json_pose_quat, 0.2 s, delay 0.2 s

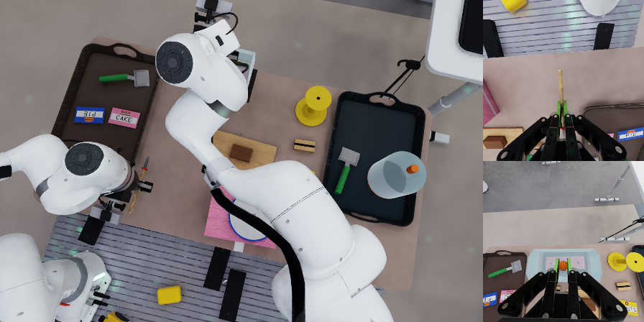R 681 93 263, 57 -2 -82, -3 -100 0, 21. L 303 259 75, 0 0 -100, 3 100 0, 7. Camera 232 -73 1048, 21 5 -98, 22 -98 0
{"right": {"position": [0.681, 0.093, 0.263], "rotation": [0.005, 0.955, -0.013, 0.297], "gripper": 0.021}, "left": {"position": [0.303, 0.259, 0.075], "rotation": [0.002, -0.016, -1.000, 0.000], "gripper": 0.007}}

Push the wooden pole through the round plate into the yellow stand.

{"right": {"position": [0.681, 0.091, 0.234], "rotation": [0.005, 0.954, -0.014, 0.299], "gripper": 0.000}, "left": {"gripper": 0.000}}
